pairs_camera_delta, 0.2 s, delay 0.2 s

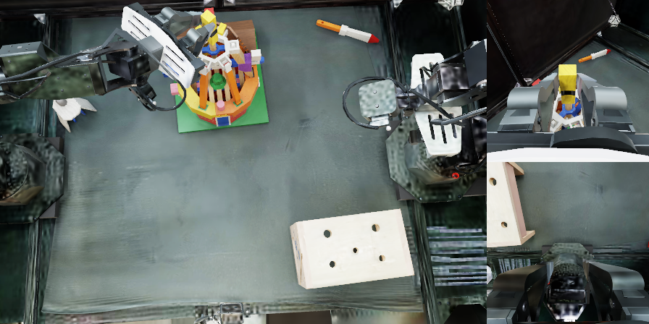R 278 -60 656, 0 23 97, -5 -97 23, 37. L -65 -229 651, 59 -51 63, 73 67 -14, 19. Camera 901, 0 -23 -97

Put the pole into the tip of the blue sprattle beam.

R: position x=+0 y=+0 z=+0 grip=+1 | L: position x=+2 y=+4 z=+11 rotation rx=-0.1 ry=-0.3 rz=+0.5 grip=-19
